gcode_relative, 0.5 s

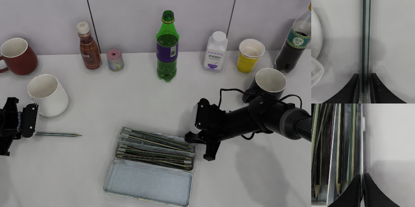R 342 -80 33, 12 65 -75, 98 -19 0, 2. L 371 363 19, 27 -8 -96, -96 3 -27, 11. Camera 5 1 713, 55 1 -84, 0 -100 -1

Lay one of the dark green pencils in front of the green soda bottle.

T1 G91 G1 X0.0 Y0.0 Z0.0 A0.0 B0.0 C0.0 S0.5
T2 G91 G1 X-9.1 Y-23.4 Z30.6 A0.0 B0.0 C0.0 S10.4
